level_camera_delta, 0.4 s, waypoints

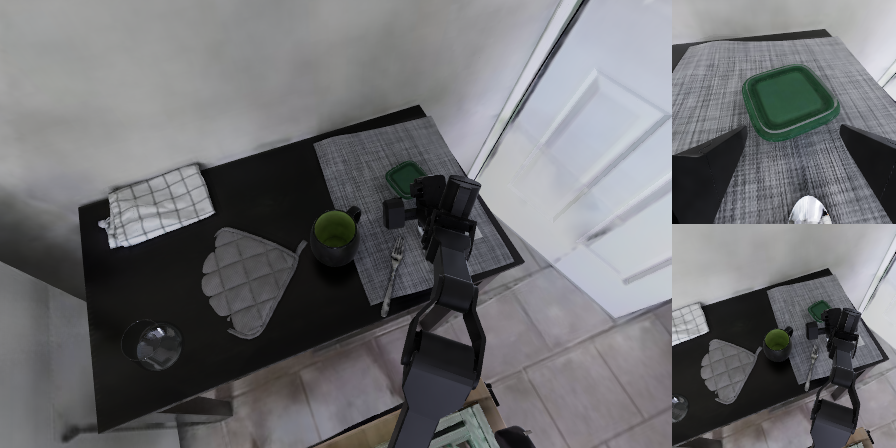R 183 731 452, -14 58 80, 99 0 17, 86. Camera 768, 0 89 46, 100 0 0

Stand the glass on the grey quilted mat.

R435407469489515502500
